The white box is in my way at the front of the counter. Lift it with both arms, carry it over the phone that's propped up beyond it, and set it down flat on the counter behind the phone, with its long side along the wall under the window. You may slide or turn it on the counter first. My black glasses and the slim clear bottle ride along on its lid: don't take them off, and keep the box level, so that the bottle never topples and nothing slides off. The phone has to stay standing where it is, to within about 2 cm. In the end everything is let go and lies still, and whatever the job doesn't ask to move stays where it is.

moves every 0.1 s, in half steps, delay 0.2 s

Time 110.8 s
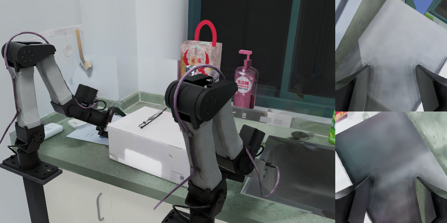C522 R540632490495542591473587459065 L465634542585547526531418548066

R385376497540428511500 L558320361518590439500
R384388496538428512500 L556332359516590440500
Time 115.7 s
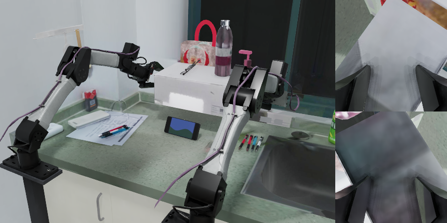C522 R579610572487540591477588458065 L500613618583545532526417550066

R236414522551402508500 L657374262527594440500
R239422522552402506500 L662386264527596440500
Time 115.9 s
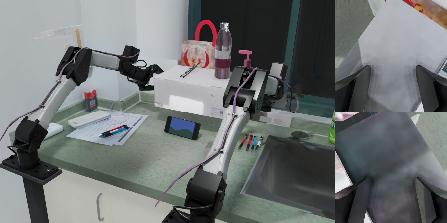C522 R579615572485541590477587456065 L499618618582547533526418551066

R240428520551404508500 L665392264527598440500
R243434520550406506500 L667402263526598442500
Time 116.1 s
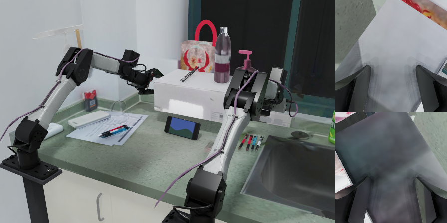C522 R579619573484540590478587457065 L499622618582546534525417550066

R243438518545408508500 L665406262522600443500
R241438516543408508500 L667402260520600445500
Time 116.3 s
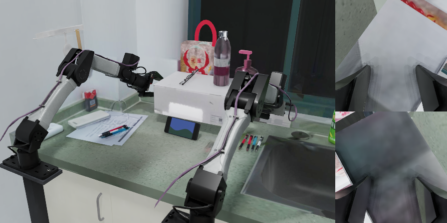C522 R579623573483539591479588458065 L499626619582545536525416549066

R243428518543410508500 L667392260520600445500
R244420519543410508500 L667382260520600445500
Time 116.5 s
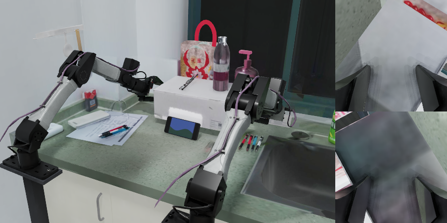C522 R579628573483540590478588457065 L499632618581546535525417550066

R247420519538412512500 L667382260516598446500
R250424519533414512500 L665386262512598450500
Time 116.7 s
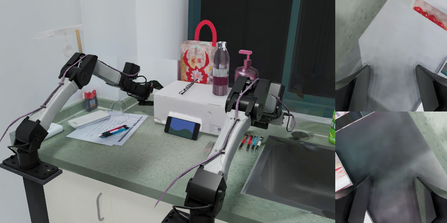C522 R578632573482540590478587456065 L499636618581547535526418551066

R274438520527424512500 L653404280508590457500
R299454520520434511500 L643422302505580463500
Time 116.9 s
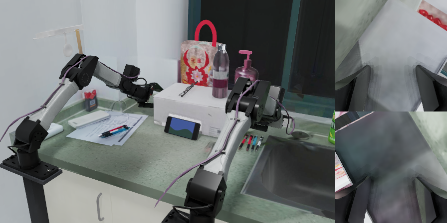C522 R578635573482541589477587456065 L498638618581548535526418551066

R345474516514450508500 L619446337502568469500
R390496516506466506500 L596470373500554477500
